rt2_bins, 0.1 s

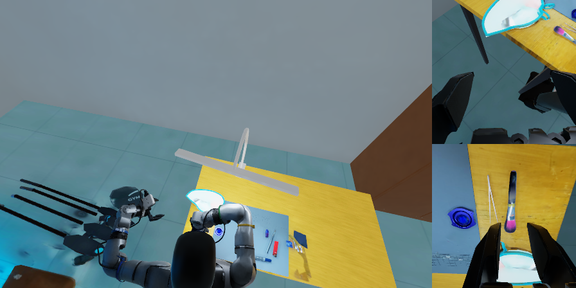R 207 23 78, 0 -1 -100, 20 98 -1, 28. L 293 228 133, 38 -67 -64, -86 -50 2, 82. Camera -56 -37 1079, 62 -1 -78, 1 -100 2

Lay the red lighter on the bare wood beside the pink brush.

0 128 128 128 128 128 128 167 128 128 128 128 128 128 0
